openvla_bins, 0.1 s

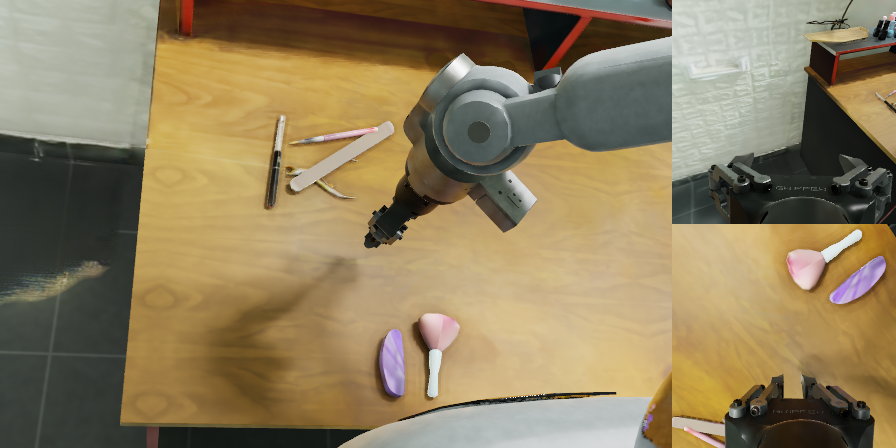R 49 17 918, -30 38 87, -63 61 -48, 21. L -536 -6 521, 18 -39 91, 91 41 0, 102. Camera 849, 22 -45 -86

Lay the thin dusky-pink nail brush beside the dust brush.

124 121 132 128 121 115 52 128 128 128 128 128 128 255
